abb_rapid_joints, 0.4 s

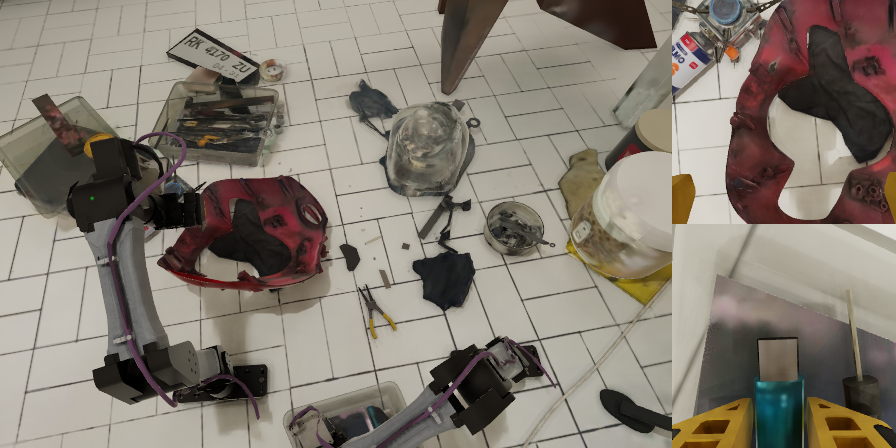R joints 117 125 98 -62 18 83, -145 87 48, 28 15 -95, 55 -83 3, 23. L joints 13 77 97 -83 5 10, 274 359 310, 46 1 -89, 3 -100 0, 93. Camera -164 49 984, 50 -2 -87, -7 -100 -2
T_ROB_R: MoveAbsJ [117.1,125.4,97.7,-61.8,18.4,83.1], vmax, fine, tool0;
T_ROB_R: g_MoveTo 23.2;
T_ROB_L: MoveAbsJ [13.0,76.7,96.6,-82.7,5.2,10.0], vmax, fine, tool0;
T_ROB_L: g_MoveTo 93.0;

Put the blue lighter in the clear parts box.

T_ROB_R: MoveAbsJ [117.6,125.3,98.5,-62.2,19.8,83.6], vmax, fine, tool0;
T_ROB_R: g_MoveTo 17.3;
